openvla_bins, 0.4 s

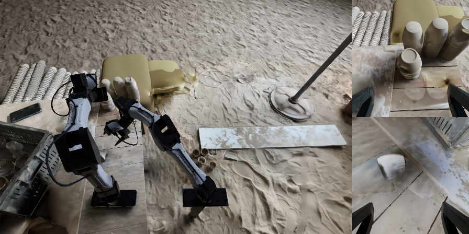R -338 111 971, -66 73 17, -73 -68 9, 82. L -405 -119 946, -13 -22 97, 99 -11 10, 87. Camera 1427, 2 -57 -82

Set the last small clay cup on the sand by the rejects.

125 136 133 130 115 123 210 128 128 128 128 128 128 228
